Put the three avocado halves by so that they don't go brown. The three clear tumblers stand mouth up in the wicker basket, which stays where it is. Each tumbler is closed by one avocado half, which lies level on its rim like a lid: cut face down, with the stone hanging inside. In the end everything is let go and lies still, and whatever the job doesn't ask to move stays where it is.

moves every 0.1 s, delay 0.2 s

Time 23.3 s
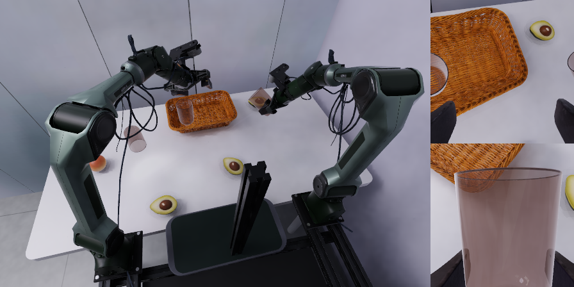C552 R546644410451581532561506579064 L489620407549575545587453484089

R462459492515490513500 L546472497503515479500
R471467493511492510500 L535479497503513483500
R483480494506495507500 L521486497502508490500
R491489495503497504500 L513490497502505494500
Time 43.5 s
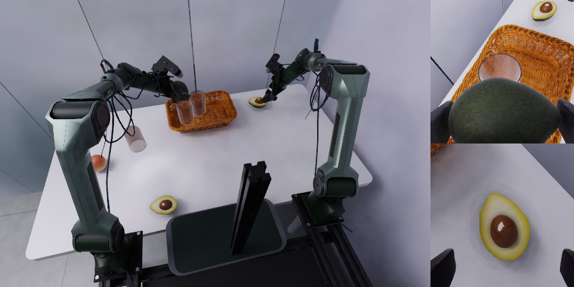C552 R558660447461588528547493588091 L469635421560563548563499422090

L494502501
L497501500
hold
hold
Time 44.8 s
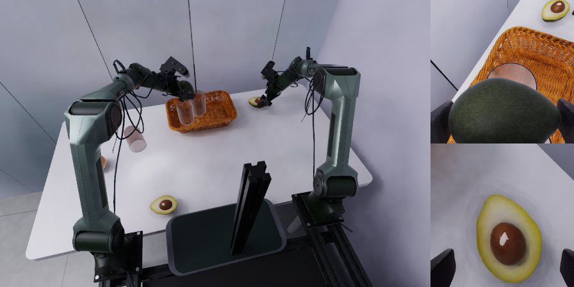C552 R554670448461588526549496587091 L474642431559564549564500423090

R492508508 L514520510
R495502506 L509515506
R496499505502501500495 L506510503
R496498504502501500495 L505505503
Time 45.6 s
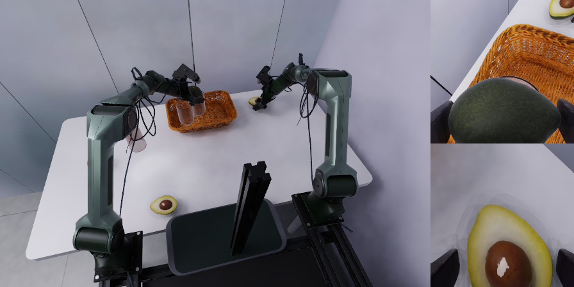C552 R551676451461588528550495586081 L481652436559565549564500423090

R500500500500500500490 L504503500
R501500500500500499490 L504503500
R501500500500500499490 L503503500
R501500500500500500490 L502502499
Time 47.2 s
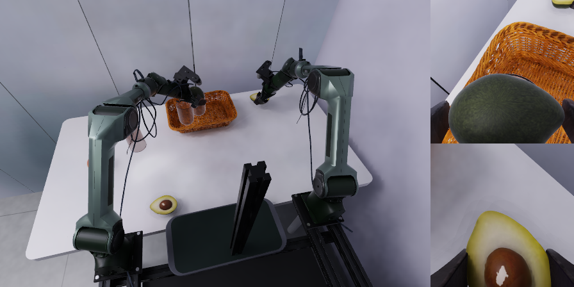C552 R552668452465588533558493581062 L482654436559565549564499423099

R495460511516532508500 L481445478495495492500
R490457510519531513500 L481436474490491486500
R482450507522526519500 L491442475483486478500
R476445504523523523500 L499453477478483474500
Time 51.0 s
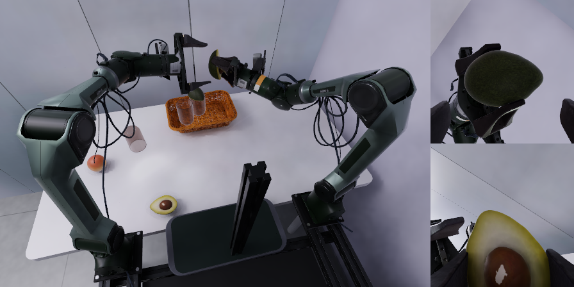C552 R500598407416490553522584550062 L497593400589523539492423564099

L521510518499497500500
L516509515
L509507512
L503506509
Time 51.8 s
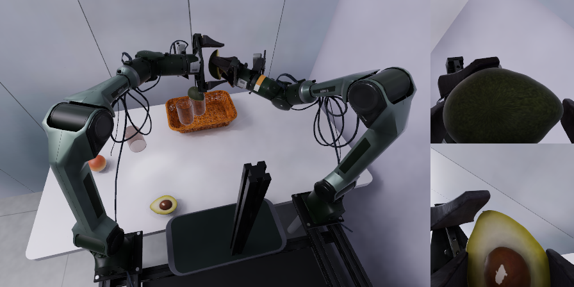C552 R500598407416490553522584550062 L508596405589523540492423564099

L499504505500498501490
L499502503500499500490
L499501502500499500490
L498501502500499501490
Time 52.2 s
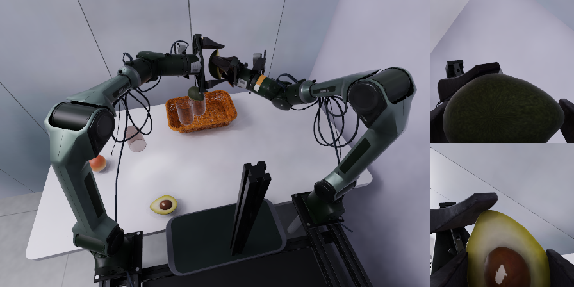C552 R501597407416490553522584550062 L508597406589523540491424564090

L498501502500499501490
L498501502500499500490
L498501502500499500495
L499501502500499500495
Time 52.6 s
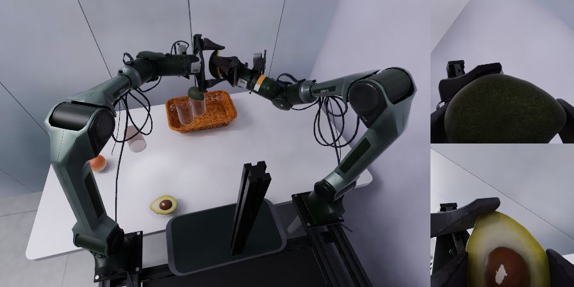C552 R501597407416490553522584550062 L508597406589523540491424564086

L498500502501499500495
L498501502500499500505
L499501502
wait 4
R499501500500500500528
R499500500500500500528
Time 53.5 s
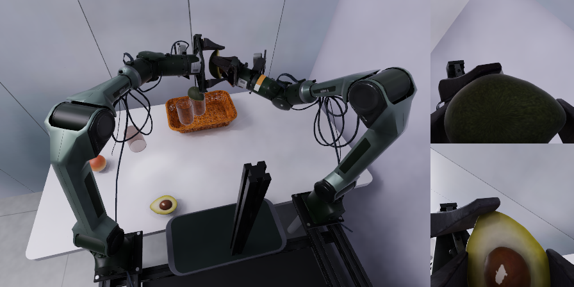C552 R501597407416490553522584550062 L508597406589523540491424564086

R500501500500500500518
R501501502 L503499494499503500500
R502501502 L503499493499504500500
R502501502 L503498493499503499500
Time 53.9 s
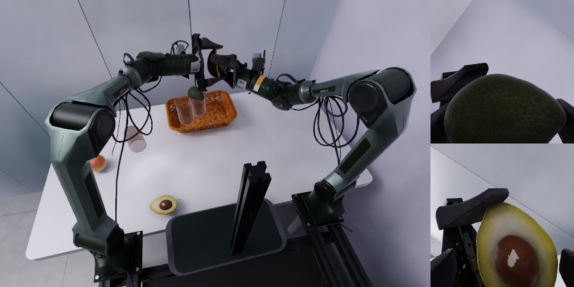C552 R500597406415490552521584550089 L507598408587524544489423563086

R502501502 L502498495
R508502500500501499500 L493503494502502504500
R514502497500502499500 L485507493504501507500
R531504504500508497500 L476523492510502519500
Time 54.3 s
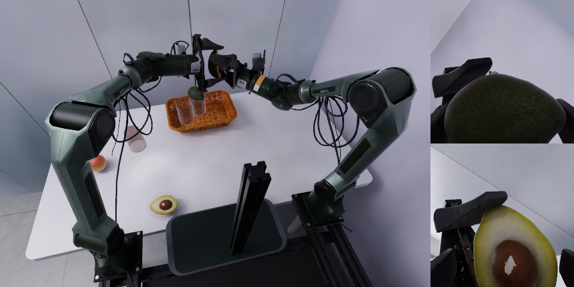C552 R500597406415490552521584550089 L508598407588524542490424564086

R544502510500514495500 L468534493515502528500
R552504533498524491500 L466542496519504535500
R554508552494531487500 L466545499521505538500
R555516562486535485500 L466542503522507538500
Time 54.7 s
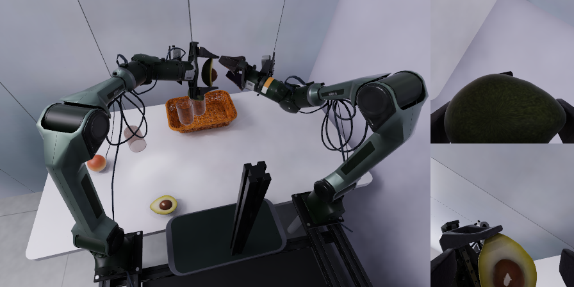C552 R509599408420493559528583548089 L501606404584536541508418557086

R557519562481536485500 L465539504523508538500
R547526545472530486500 L464535505523510538500
R538533530465523488500 L462531505523511538500
R512535503459509493500 L462526506522513538500
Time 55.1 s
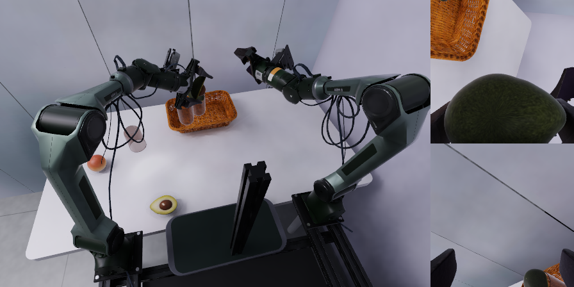C552 R526604426447514583554581521089 L491621403569558543546419536086

R491534484456498498500 L462522506522514538500
R467520463459485505500 L463517507522515537500
R449506450463475510500 L464514507522517536500
R442486443472468514500 L466510508521518536500
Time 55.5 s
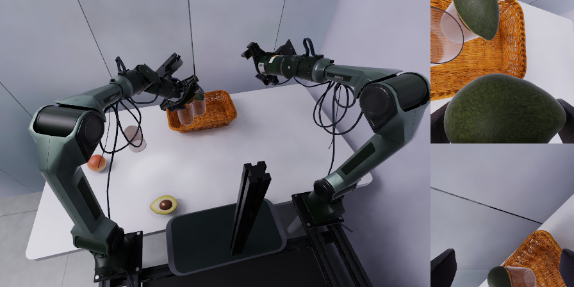C552 R531613428459552575561577480089 L480632404550572547579439510086

R442473441478466516500 L467507508520519536500
R450465446485468517500 L471503508518518532500
R458463451489471516500 L475499508517518529500
R470469462493477513500 L482496507514514522500
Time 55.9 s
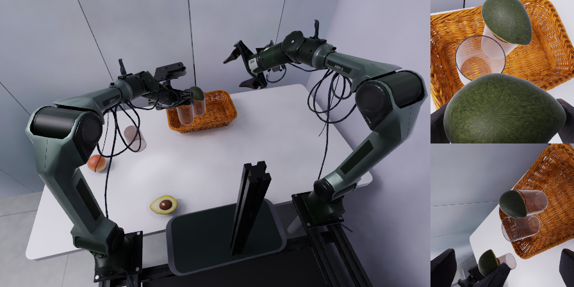C552 R513609412433562541557578475089 L469638405532578553595473482086

R479475470496482510500 L487494507512511517500
R488484481497489506500 L493493506508506509500
R494491489498494504500 L496492505506503505500
R497496494498496502500 L498492504505501502500
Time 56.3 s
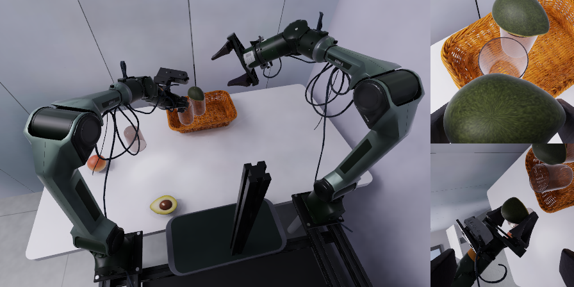C552 R504600401418554520551584482089 L463640406523579557594498465086

R498497496499497502500 L499492504505501501500
R498498496499497501500 L499492504504500500500
R498497496 L499491504504500500500
R499498497 L500492503504500500500
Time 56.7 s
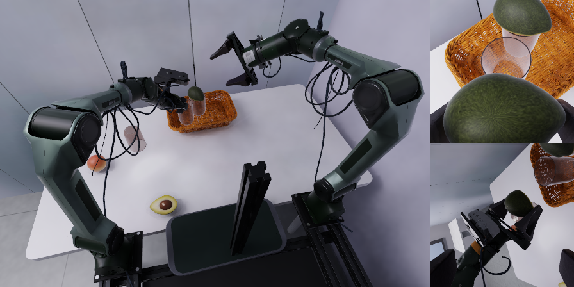C552 R503599400417553518550585483089 L463640407522579558593501463086

R499498498 L500495502
L500498501
hold
hold
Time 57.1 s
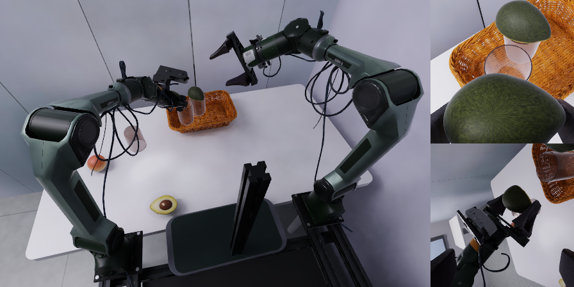C552 R503598399416552516550585483089 L462637408522576560593502463086

hold
L503505507
L506509514
L512517528
L517525537
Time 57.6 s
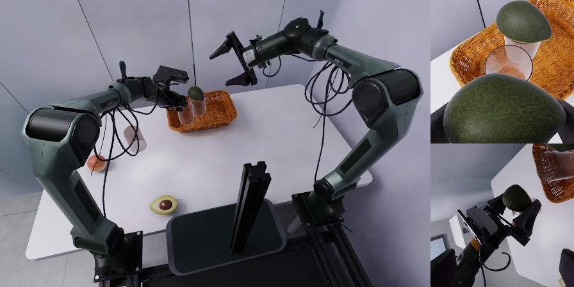C552 R503598399416552515550585483089 L462638408522576561593502463086

L518531536
L516534531499500499500
L511530520
L508524513
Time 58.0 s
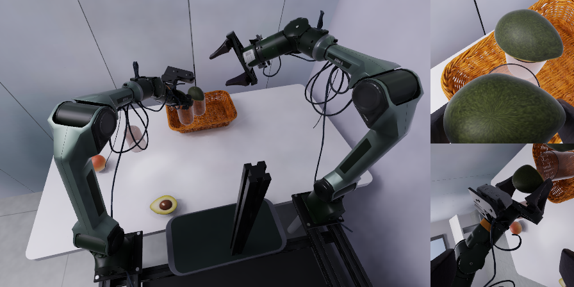C552 R503598399416552515550585483089 L466644417522576561593503463086

L506516507
L505511505
L505506503
L505505502
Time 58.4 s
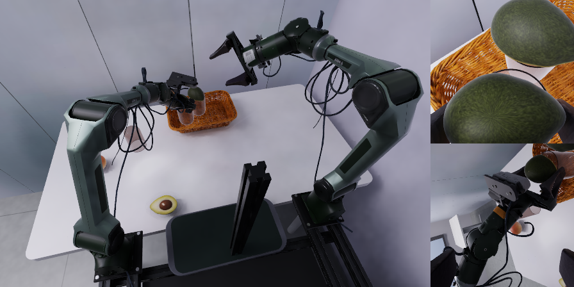C552 R503598399416552515550585483089 L467653422522577560593503463086

L505504501
L504504501
L504505501
L504505501
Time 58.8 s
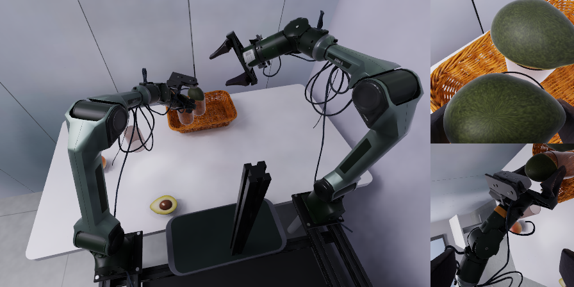C552 R503598399416552515550585483089 L468653422522576561593503463086

L504503501
L503501501
hold
hold
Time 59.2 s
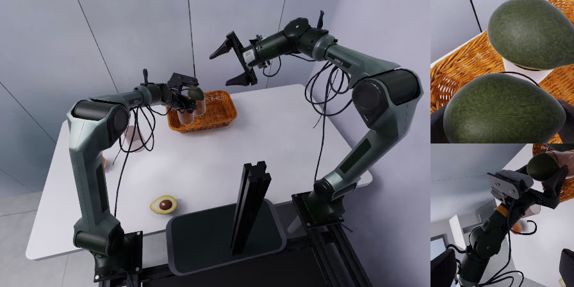C552 R503598399416552515550585483089 L469654423522577560593502463086

hold
hold
L500501499499500500515
L500501499499500500515
L500500499500500500510
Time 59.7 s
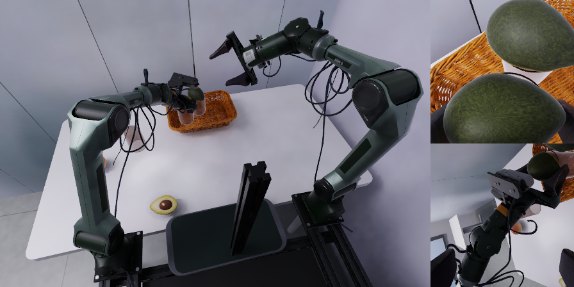C552 R503598399416552515550585483089 L469654423523577560593502463088

hold
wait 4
R489500504495501505500 L498495496
R477499508489501509500 L497489493
R458499515480501516500 L493474485499499499500
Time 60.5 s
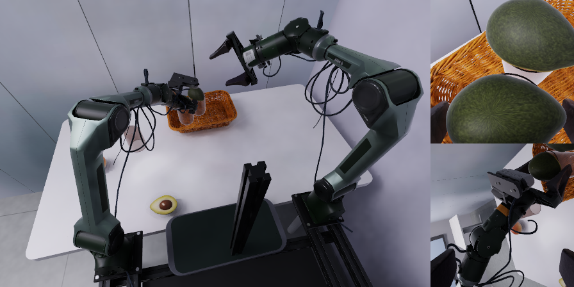C552 R503598399416552515550585483089 L469654423522577560593502463099

R443499519472502522500 L489461479
R440500517470501523500 L469459472495491498500
R444501516471501522500 L450463468491483496500
R458500512477501517500 L431486466486473495500
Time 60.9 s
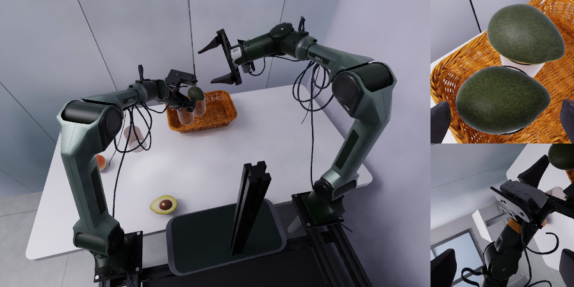C552 R490599405408539508534586463089 L468647418523577560593500463099

R469499508482501513500 L420506465483467495500
R482497502490500508500 L420520459481464496495
R491496499495499504500 L423525453480463497495
R496495497 L434521449482466501494
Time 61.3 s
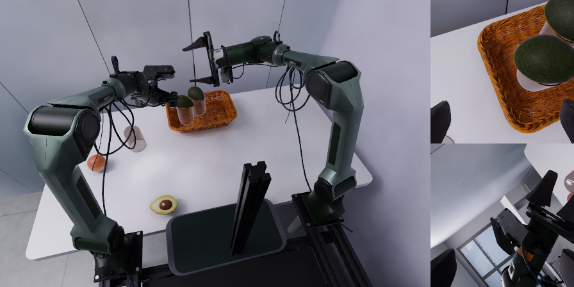C552 R477601411403524503518579442089 L448641408512584553599491492098

R497495496 L442516448484469504500
R498497495 L455510457488476506500
R498498495 L466505466492482506500
R498499495 L478501480496490505500
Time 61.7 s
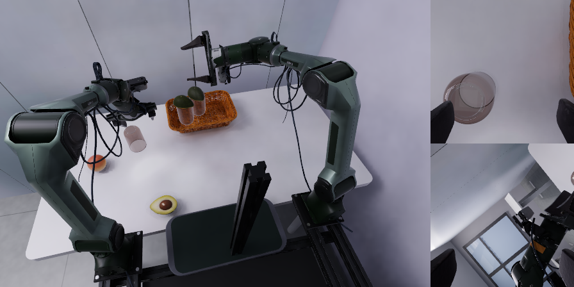C552 R476600411402522503516578440089 L428648392495593537595493530093

R498499496 L486499490498495503500
R499499497 L491499496499498502500
L492499497
L493499497
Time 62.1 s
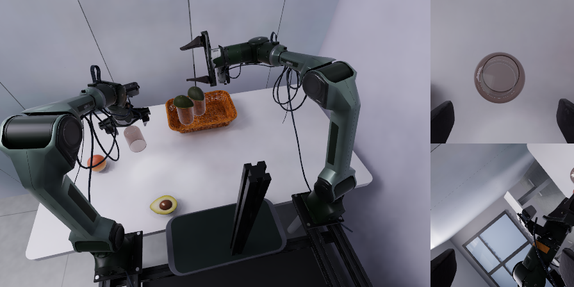C552 R475600410402522502516578440089 L423649386488594532591498541093

L493499497
L494499497
L496499498
L498500499
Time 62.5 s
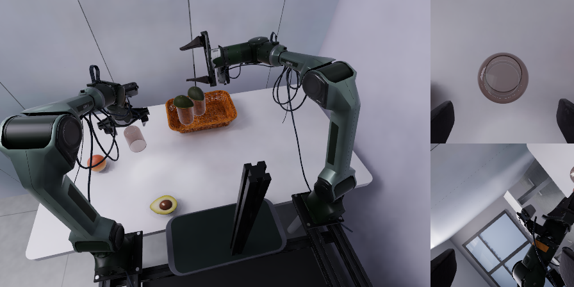C552 R475600410402521501516578439089 L422649386487594531591499541093

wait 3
L499506503
L499513505
L497526510
L496538515
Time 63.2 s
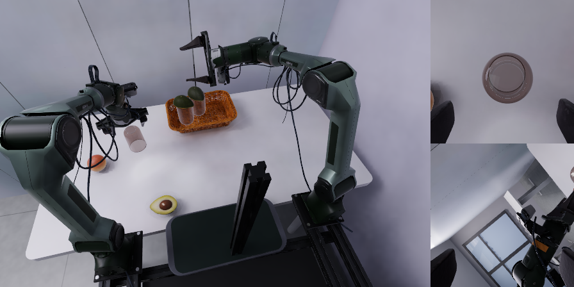C552 R475600410402521501516578439089 L421649386486594531591500542093

L496541516
L496539516
L498531513
L498525511
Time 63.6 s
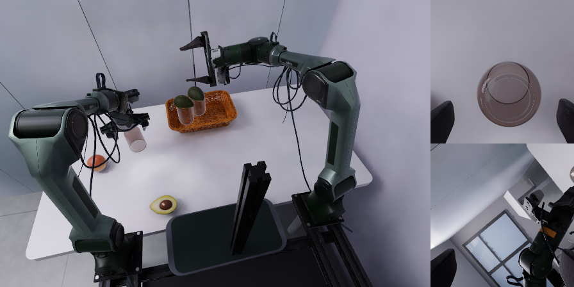C552 R475600410402521501516578439089 L420659389486594530591500542093

L500515507
L500509505
L501505503500500500495
L501505503500500500495
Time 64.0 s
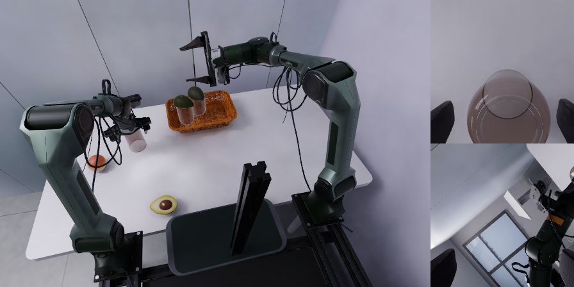C552 R475600410402521501516578439089 L419665391486594530591500542093

L501505502500500500490
L501504503500501500490
L501503503500501500490
L501501503501501500490
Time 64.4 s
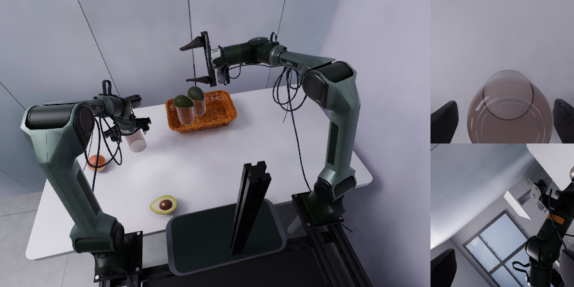C552 R475600410402521501516578439089 L419666391486594530591500542083

L501499503501500500490
L501499502501500500490
L500499501500500500490
L500499501500500500490
